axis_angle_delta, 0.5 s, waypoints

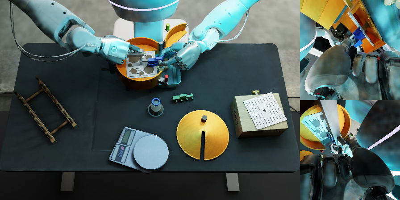R 294 -56 221, -49 32 -81, -62 -78 7, 29, tips -47 -78 199, -44 -115 199, -24 -78 97, -3 -79 92, 16 -86 82. L 288 58 126, -3 -95 -31, 100 -3 -1, 10, tips -41 88 191, -41 106 190, -24 80 99, -4 81 93, 15 86 83. Camera 988 7 1223, -43 1 -91, 2 100 0

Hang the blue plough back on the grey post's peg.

right position: 2.5 -0.5 2.1; rotation: 0.09 0.79 -0.60 26.5; gripper: 3.1; thumb: 0.0 -0.1 0.0; index: 0.0 0.1 0.0; middle: 0.0 0.0 0.0
left position: 0.9 2.0 2.2; rotation: 0.83 -0.49 -0.26 7.4; gripper: 0.0; index: 0.0 0.0 0.0; little: 0.0 0.0 0.0
